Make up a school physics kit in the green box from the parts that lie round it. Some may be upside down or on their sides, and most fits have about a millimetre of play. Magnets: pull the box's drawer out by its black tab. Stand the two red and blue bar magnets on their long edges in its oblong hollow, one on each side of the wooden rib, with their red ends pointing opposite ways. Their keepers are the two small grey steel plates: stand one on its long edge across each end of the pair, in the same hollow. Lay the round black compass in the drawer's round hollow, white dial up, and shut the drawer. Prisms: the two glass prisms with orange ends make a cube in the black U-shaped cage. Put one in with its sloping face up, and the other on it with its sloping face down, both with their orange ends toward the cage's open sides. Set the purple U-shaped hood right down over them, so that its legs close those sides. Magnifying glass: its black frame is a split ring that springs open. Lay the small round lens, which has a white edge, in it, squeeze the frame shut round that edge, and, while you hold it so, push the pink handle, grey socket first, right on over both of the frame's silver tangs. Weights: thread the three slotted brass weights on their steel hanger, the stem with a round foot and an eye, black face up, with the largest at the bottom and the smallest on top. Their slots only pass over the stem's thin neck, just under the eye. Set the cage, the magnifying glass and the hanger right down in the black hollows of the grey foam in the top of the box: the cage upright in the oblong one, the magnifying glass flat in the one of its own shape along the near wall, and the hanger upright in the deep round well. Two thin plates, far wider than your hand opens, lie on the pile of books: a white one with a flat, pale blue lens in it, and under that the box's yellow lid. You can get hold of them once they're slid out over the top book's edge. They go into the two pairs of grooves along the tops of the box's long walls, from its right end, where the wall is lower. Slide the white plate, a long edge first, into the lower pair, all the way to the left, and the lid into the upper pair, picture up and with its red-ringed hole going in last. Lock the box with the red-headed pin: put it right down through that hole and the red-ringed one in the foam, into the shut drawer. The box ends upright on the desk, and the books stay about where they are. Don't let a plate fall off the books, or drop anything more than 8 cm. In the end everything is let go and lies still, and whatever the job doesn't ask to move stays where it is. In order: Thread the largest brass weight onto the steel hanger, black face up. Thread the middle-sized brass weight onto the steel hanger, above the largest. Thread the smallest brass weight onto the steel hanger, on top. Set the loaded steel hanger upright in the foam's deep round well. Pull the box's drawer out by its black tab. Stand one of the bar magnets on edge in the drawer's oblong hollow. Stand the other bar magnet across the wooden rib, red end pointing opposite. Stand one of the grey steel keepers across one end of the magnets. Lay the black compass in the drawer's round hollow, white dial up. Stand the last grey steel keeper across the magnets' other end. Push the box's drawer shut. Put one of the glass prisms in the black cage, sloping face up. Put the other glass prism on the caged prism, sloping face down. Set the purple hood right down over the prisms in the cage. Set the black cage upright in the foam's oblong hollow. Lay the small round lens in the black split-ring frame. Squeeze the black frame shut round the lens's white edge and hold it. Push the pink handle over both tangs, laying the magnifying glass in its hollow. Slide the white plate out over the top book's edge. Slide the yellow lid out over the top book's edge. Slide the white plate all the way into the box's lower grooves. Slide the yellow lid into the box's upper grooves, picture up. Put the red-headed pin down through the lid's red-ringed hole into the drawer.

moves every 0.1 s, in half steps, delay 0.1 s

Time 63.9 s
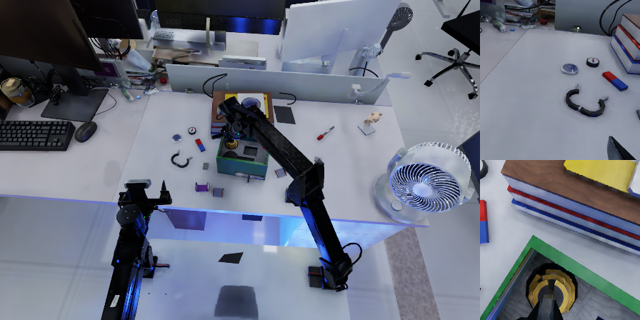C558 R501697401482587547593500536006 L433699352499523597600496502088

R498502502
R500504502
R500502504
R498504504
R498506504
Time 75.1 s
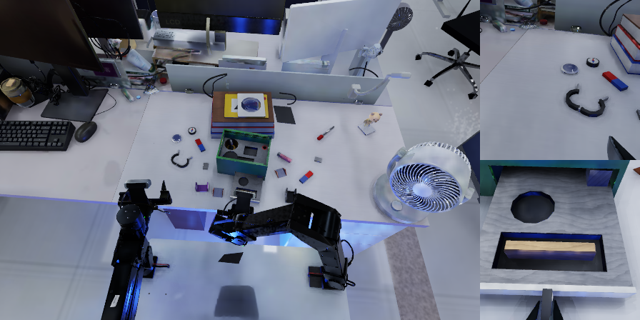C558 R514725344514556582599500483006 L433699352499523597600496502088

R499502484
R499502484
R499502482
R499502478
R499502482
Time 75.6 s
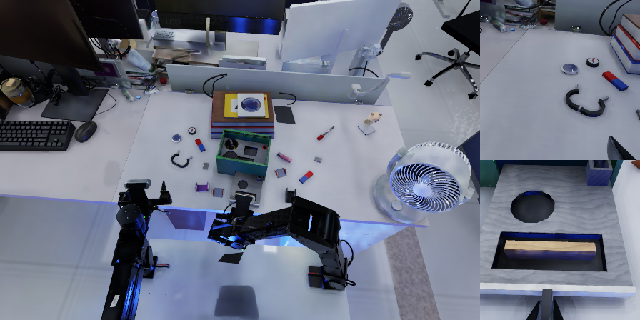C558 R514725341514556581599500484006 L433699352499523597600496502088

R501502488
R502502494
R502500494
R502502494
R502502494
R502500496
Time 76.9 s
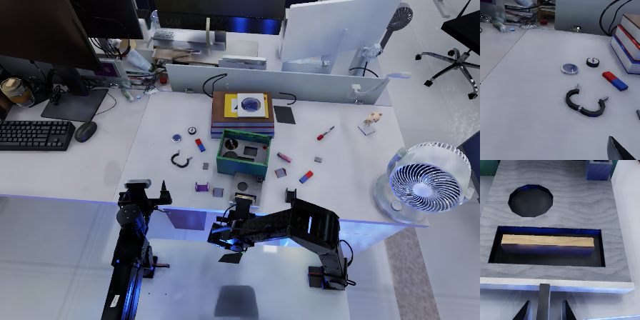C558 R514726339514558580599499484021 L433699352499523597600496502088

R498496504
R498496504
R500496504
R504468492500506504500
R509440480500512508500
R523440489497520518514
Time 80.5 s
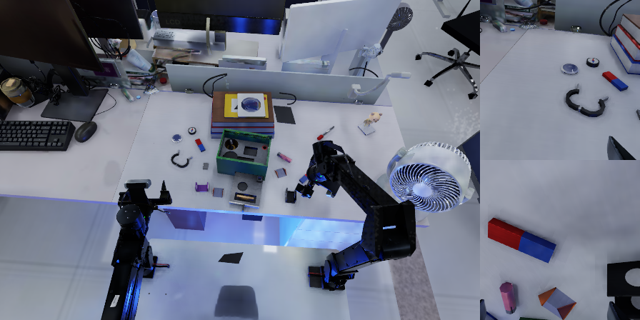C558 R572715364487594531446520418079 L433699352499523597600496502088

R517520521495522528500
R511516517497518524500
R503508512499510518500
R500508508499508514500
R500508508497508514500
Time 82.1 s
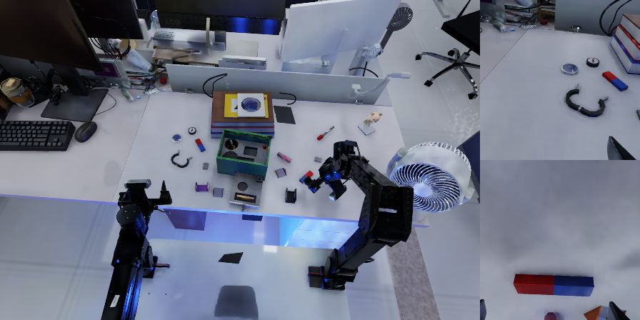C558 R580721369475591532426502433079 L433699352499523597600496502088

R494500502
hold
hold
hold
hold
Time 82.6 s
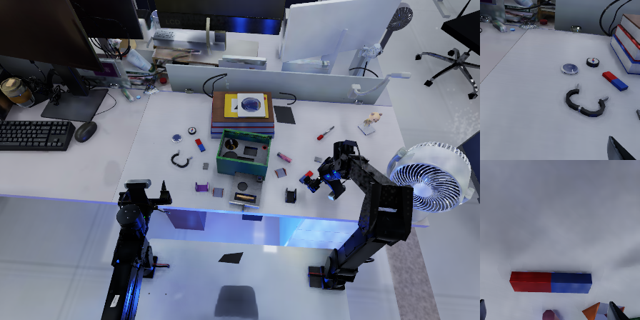C558 R579721369473591532426501433079 L433699352499523597600496502088

R494510504
R492518506
R492520506
R494518504
R496516502
R496516502
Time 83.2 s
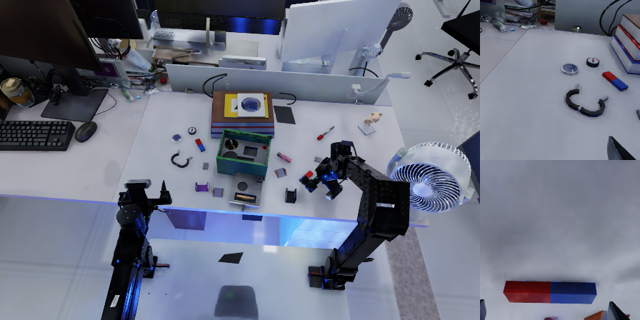C558 R578725371472591532425501433079 L433699352499523597600496502088

R496518502
R498518502
R500512500
R502506500
R502504498
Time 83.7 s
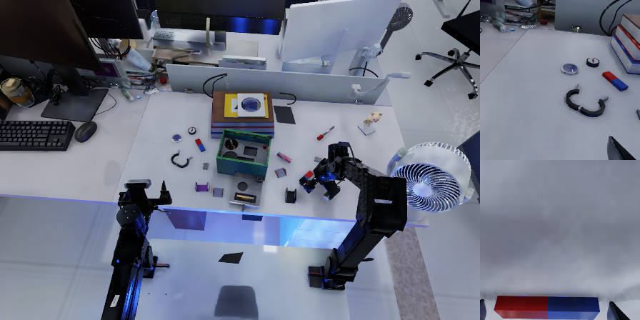C558 R577727372472590532426500433079 L433699352499523597600496502088

R502504498
R502504498
R502504496498500498475
R502504498498500498475
R500502496498500498487
R500502496498500498492
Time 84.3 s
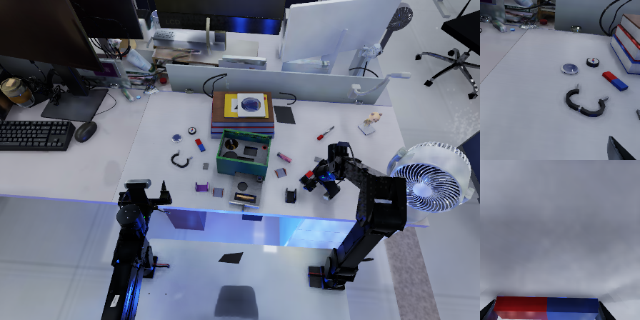C558 R577728372472591532425501433064 L433699352499523597600496502088

R500502496498500500492
R500502496498500500492
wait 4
R496466496500496496490
R492432494502494492490
R480416497507484484490
R470416502515476475490
R466430494513472471490
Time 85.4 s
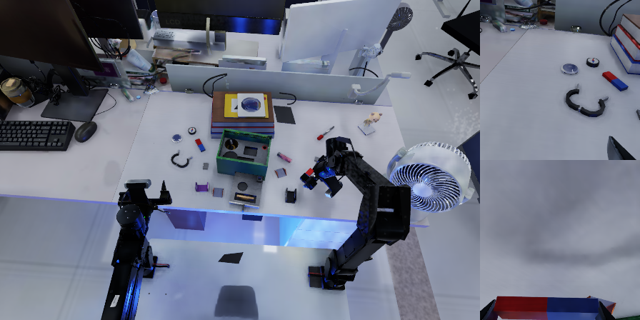C558 R574718369478593529430506429064 L433699352499523597600496502088

R468432494513470471490
R470438498514470469490
R470442498516472469490
R470450498516472469490
R470454500516472469490
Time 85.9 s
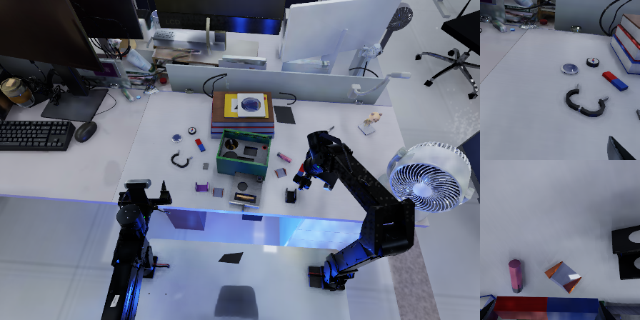C558 R566705365493595531453525415064 L433699352499523597600496502088

R470460502516472469490
R470462502517472471490
R470464502517472471490
R468464502517472471490
R468468502517472471490
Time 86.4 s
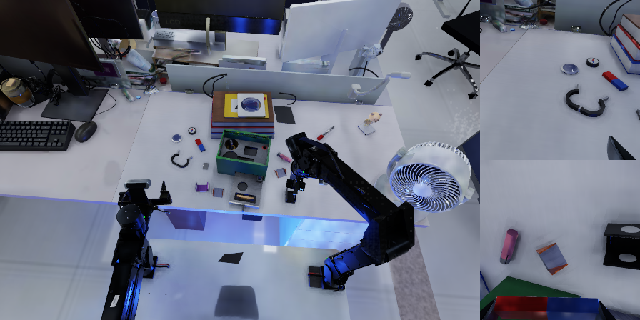C558 R558700362507592538483538409064 L433699352499523597600496502088

R468470502517472471490
R468474504516474469490
R468476504516474469490
R468480502516472469490
R468482502517472471490
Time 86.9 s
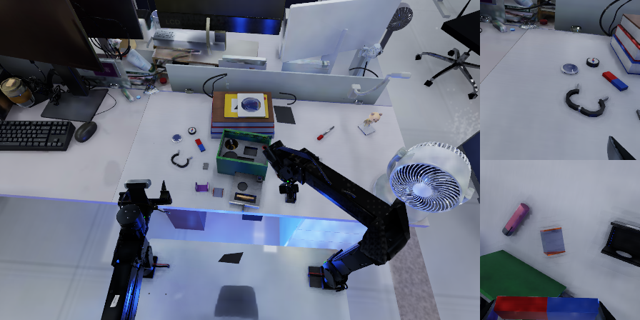C558 R549696360519586547515545412064 L433699352499523597600496502088

R466484504517472471490
R466488504517472471490
R464490504519472471490
R464492504519474471490
R464494504519474471490
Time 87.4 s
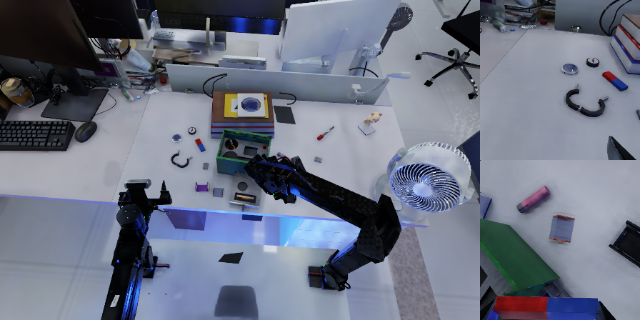C558 R540696357525576560550543424064 L433699352499523597600496502088

R464496502517474471490
R464498502517472471490
R464500502519472471490
R462502502519472471490
R460504502519472471490
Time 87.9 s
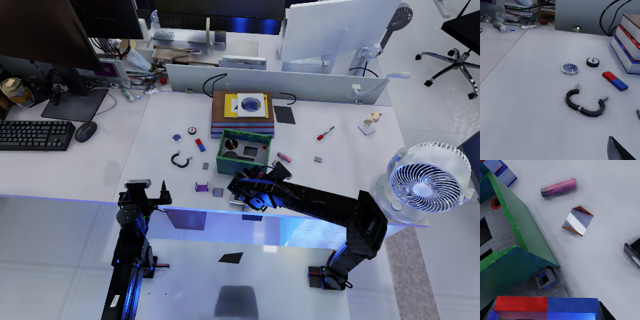C558 R533699355527566570573533441064 L433699352499523597600496502088

R460510502519472471490
R462514502519474471490
R460522500519474473490
R458528500519472473490
R460528502517474475490
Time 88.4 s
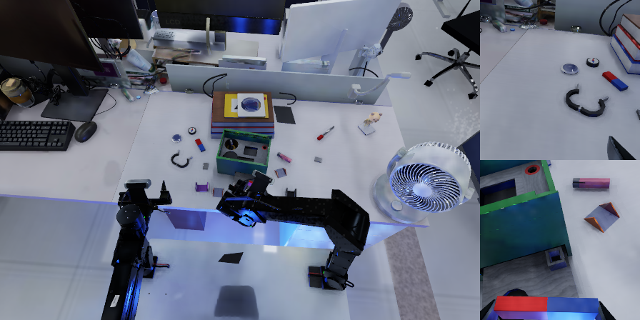C558 R523709352523554581593513465064 L433699352499523597600496502088

R464520504517478481490
R470512506515484485490
R480500507514492493490
R486498507512496497490
R490500507512496497490
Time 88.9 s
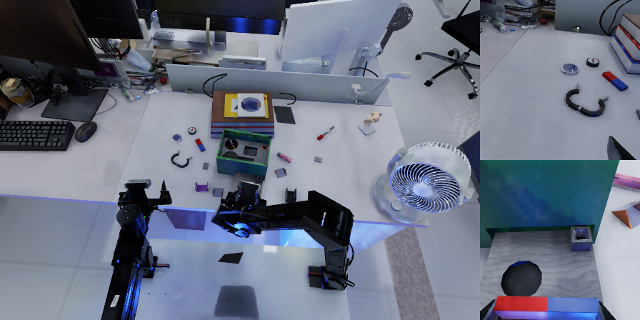C558 R518715351518548586598502479064 L433699352499523597600496502088

R490502507510496497490
R490498507510498499490
R488496507510500501490
R490498507510498499490
R490498507510498499490
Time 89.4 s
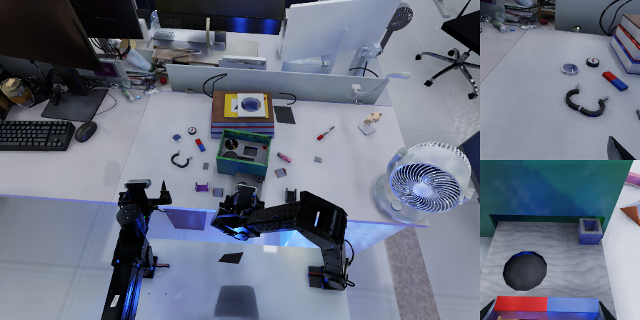C558 R517719351516546587598499482064 L433699352499523597600496502088

R490500505508498502490
R492496504506500502490
R494490504506500504490
R494486504506502504490
R494486504506502506490
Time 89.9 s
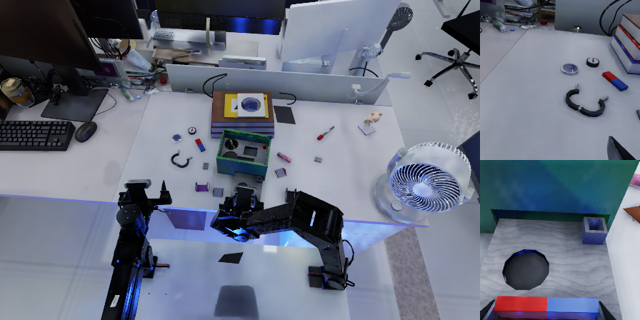C558 R516720351516545588599497484064 L433699352499523597600496502088

R494486504506502506490
R494488506506502504490
R498490504
R500492504
hold
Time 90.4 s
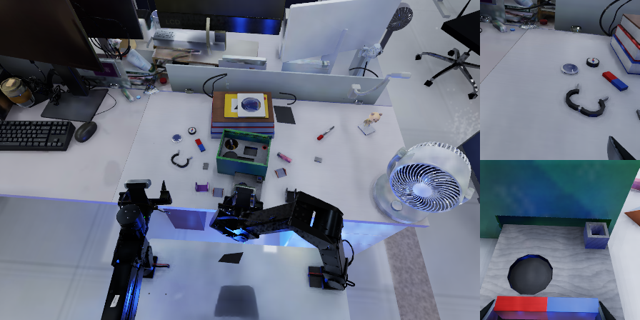C558 R516719351516543589599498483064 L433699352499523597600496502088

hold
hold
R500500498
R500502494502500502490
R500502496
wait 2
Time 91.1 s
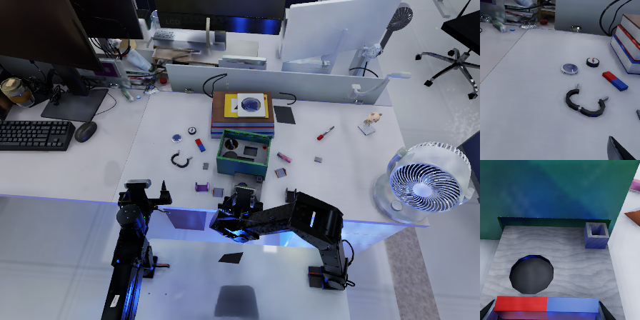C558 R515719351515542590599500483064 L433699352499523597600496502088

hold
R502506498
R502508498
R500512500
R500514500
R500516500
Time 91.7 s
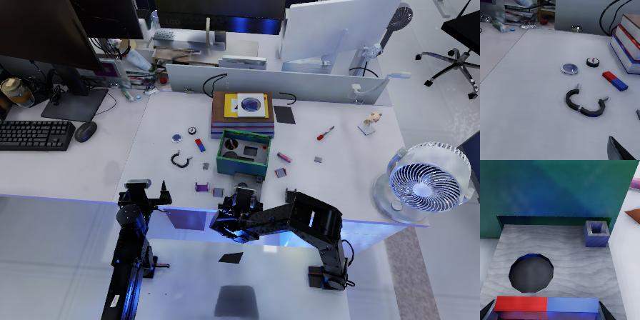C558 R515720351515542590599500483064 L433699352499523597600496502088

R500518498
R502514500
R500512498
R500512498
R500512498
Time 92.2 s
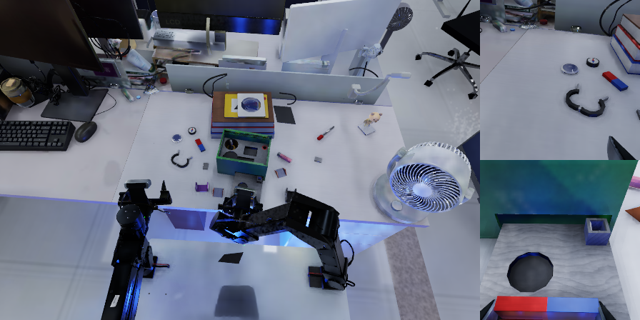C558 R515721351516540590598501482064 L433699352499523597600496502088

R500512498
R500512496
R500500500500500500490
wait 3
R500500500500500500514
R500500500500500500508
hold
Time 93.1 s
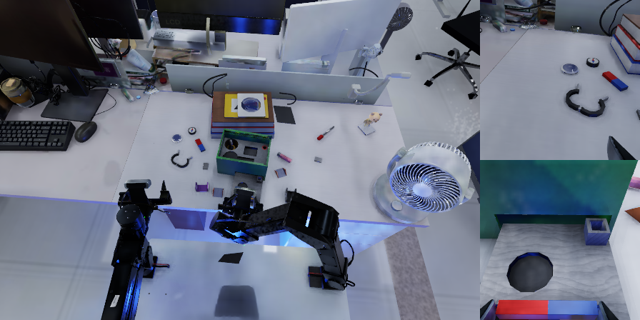C558 R515721351516540590598501482073 L433699352499523597600496502088

hold
hold
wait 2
R505476484 L505504512493492490500
R508452468498500500500 L511510523487484479500
R506452470 L503496522495482480500
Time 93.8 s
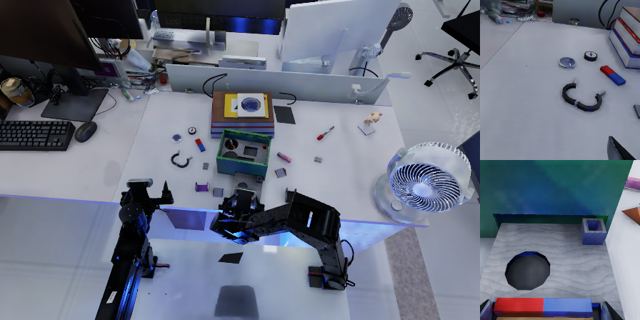C558 R516717348516541590598500483071 L435702353499531595599491504088

R533464484496500500500 L501486522501482482500
R562472493494498500500 L503492524497482480500
R566474497492496500500 L507494526495484478500
R562476499490496503500 L505494526495482476500
R562478499488496501500 L507498524493482476500
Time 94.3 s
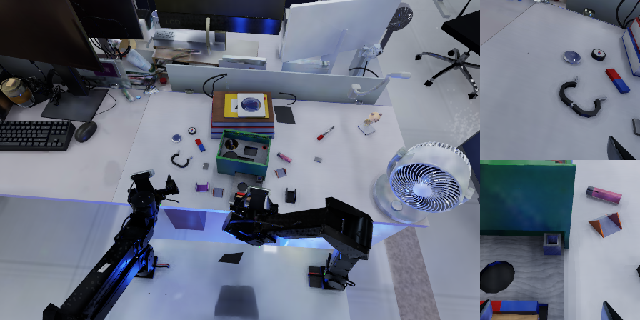C558 R527710346515544589599500483071 L437702358492536593596479516088

R564480499490496501500 L507500524491482478500
R566482499490494501500 L507502524491482478500
R568482498488494501500 L509504524491482478500
R562480501490494501500 L509506522491482478500
R564482499490492499500 L507506520489484479500
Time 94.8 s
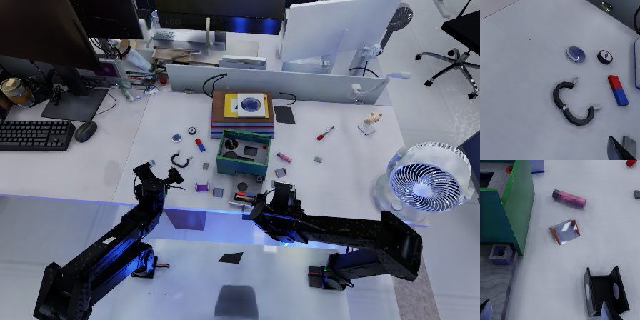C558 R546704346512551585599502484071 L440704364487547587587464532088

R566484497488492497500 L507510520487484479500
R564482497488492497500 L509512520487484479500
R564484497488492499500 L509512518487484479500
R566484495488492499500 L509510518487484479500
R562484495488492497500 L511510517487484479500
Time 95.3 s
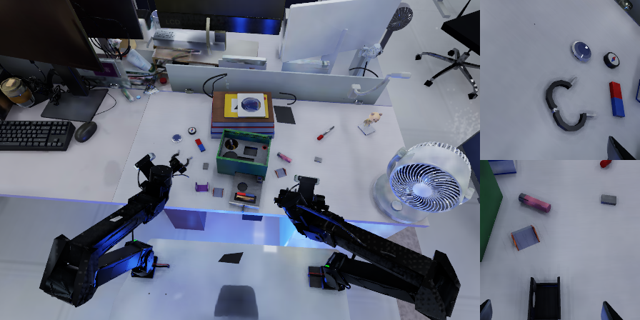C558 R563699346511557581599502486071 L442706370486558580575454547088

R562484495488490497500 L511512517487484479500
R564484497488490499500 L511514517487484479500
R558480499490490499500 L511512517487486479500
R556476499490488501500 L511512517487484479494
R558476499490486501500 L509512518485484479494
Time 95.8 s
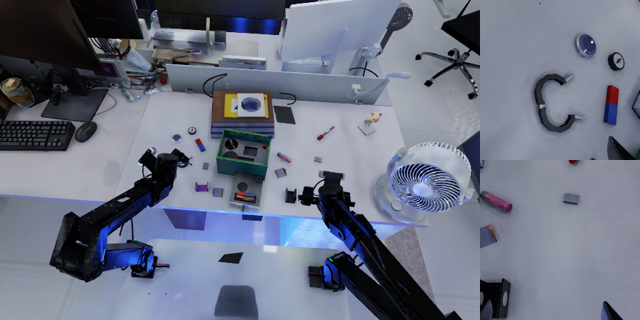C558 R581695345510564576599500487071 L445708375487567573561447560086

R554476499490486501500 L509512516485484481500
R550476499490484501500 L511514519483482477500
R554474501490486501500 L515516523480480471500
R528482501496486502500 L515518525480478469500
R500490502500488502500 L515518523480478469500
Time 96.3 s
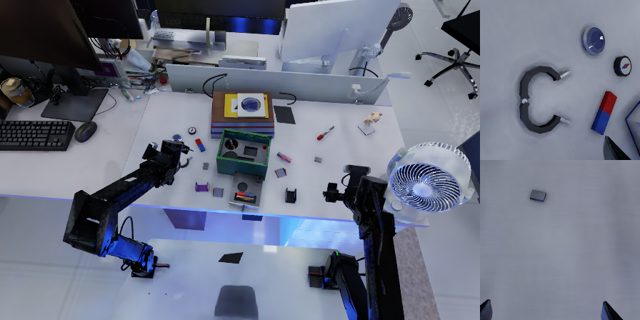C558 R596691345508570571599499489071 L448710381491577563543446572083

R488494503502490502500 L515518523478478469500
R492492504 L517516523478478469500
R492492504 L517516523478478469500
R494492504 L517516521478476469500
R494492504 L517516521478476469500
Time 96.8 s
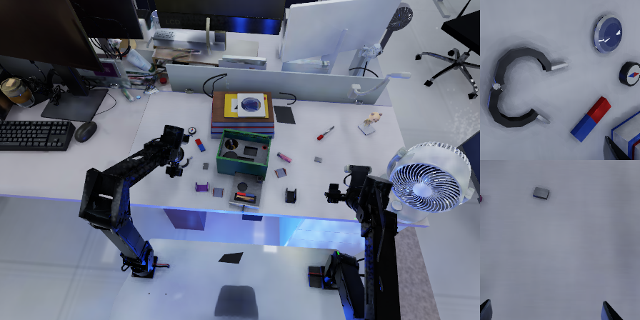C558 R595691344505571570600500493071 L453713389502586550515450585083

R496494504 L519516521478478467500
R500496502 L519516521476478467500
L521514521476478467500
L521514519476478467500
L521514519476478467500
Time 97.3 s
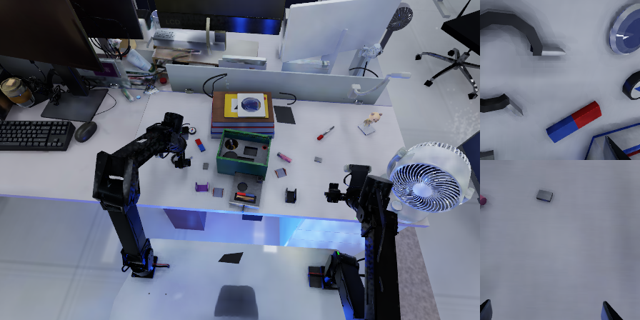C558 R595690345504570571600500494071 L457717397516591538488463592083

L521512521476478467500
L521512521478478467500
L512508507485486479500
L512506505485488483500
L514504509485488481500
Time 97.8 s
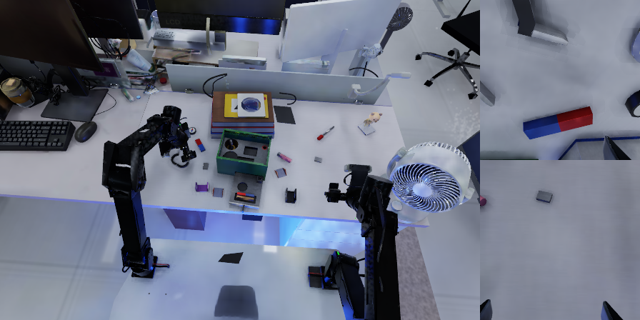C558 R595690345504570571600500494071 L461720403530590530468480593083

L513506509485488479500
L506506500487492487500
L506502500489492489500
L510502501489492489500
L510504503489492487500
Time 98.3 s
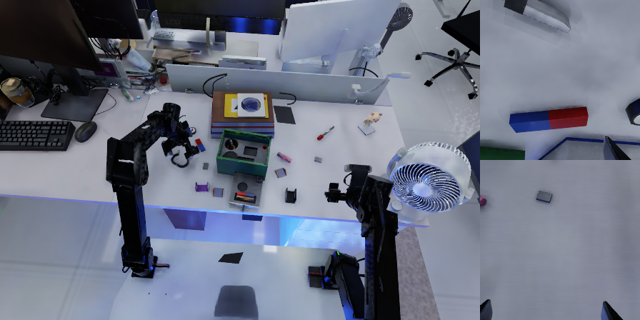C558 R595690345504570571600500494071 L463721407539588527459491591083

L508504504487492487500
L508504504487492485500
L506502500491494490500
L504500494494496494500
L502498492
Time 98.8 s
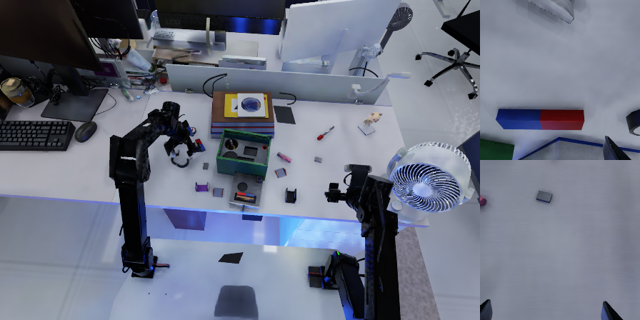C558 R595690345504570571600500494071 L465722409544587524453498589083

L502498492
L502498494
L502498494
L502498494
L500498496
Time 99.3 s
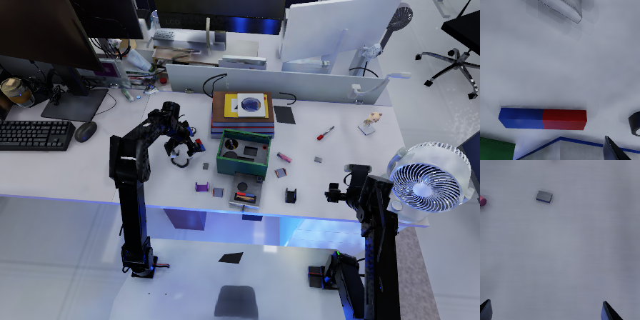C558 R595690345504570571600500494071 L465722408544586524453500588083

hold
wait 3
L504506502
L506512506
L506516508502498502500
L504518506
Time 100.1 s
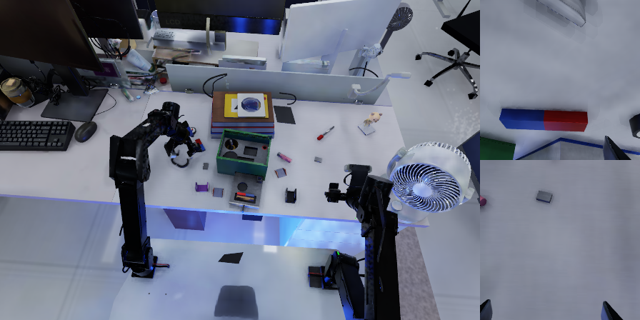C558 R595690345504570571600500494071 L465723408545586524453500588083

L504518504
L504522502
L504526502
L502522502
L500516502
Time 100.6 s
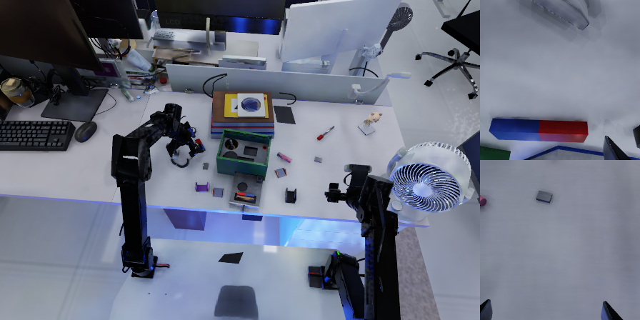C558 R595690345504570571600500494071 L466725409545586524452500588083

L500510500
L500510500
L500510500
L498508500500500502472
L498506498500500500473
L500504498500500500485
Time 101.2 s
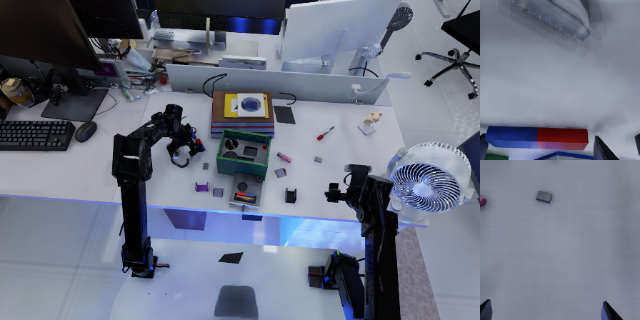C558 R595690345504570571600500494071 L466726410544586525452500588067

L500504500500500500492
L498504498500500502492
L498502498500500502492
L498504498
hold
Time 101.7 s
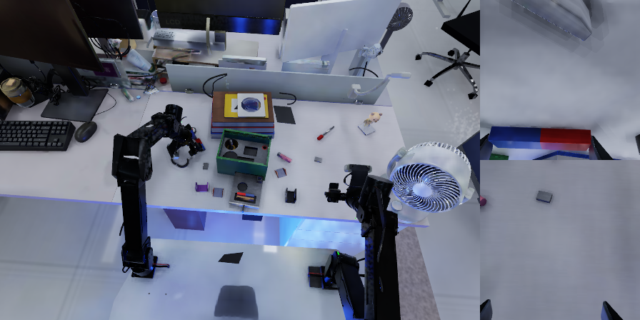C558 R595690345504570571600500494071 L466726410545586525452499588064

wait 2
R498500500 L502472496500502502490
L504442492500504504490
L503438490
L515424487510512507490
L521422479515520513490
L523430477515520513490
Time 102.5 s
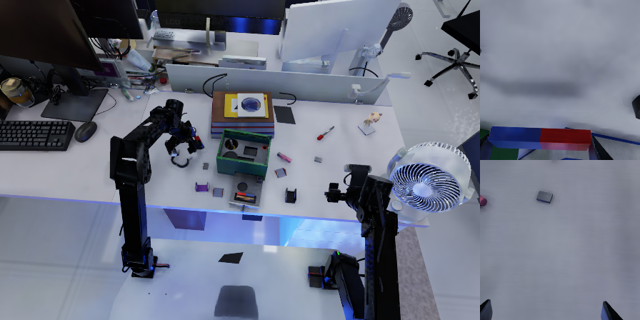C558 R595690345504570571600500494071 L467717407540589524456496589064

L521430477517522515490
L521426473517524519490
L515438477515518515490
L521440477517522515490
L525440471519526521490
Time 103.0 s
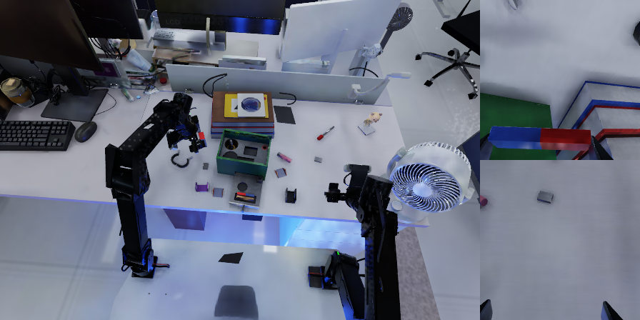C558 R595690345504570571600500495071 L472704401531591527473481594064

L524442465521528525490
L528448462521530525490
L524456465521530525490
L522460465521530527490
L522462467521530527490
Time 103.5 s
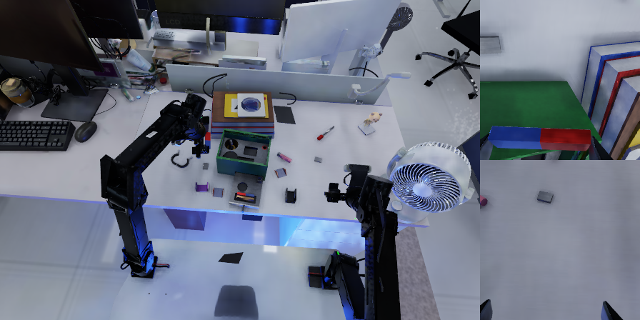C558 R595690345504570571600500495071 L479694392521592534500465594064

L524466467521530525490
L524470467521528525490
L524470469523528525490
L527472473523528525490
L525474473523528525490
